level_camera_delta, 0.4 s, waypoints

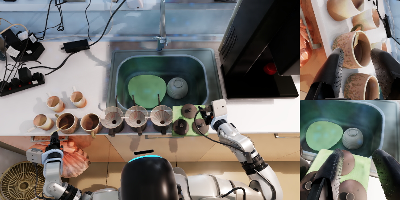R 207 703 308, -23 48 85, 97 1 25, 39. L -414 761 200, -38 48 79, 23 -78 58, 34. Camera 862, -3 90 44, 100 3 0

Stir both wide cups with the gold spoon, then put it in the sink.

R500500500500500500501 L486513526497500501501
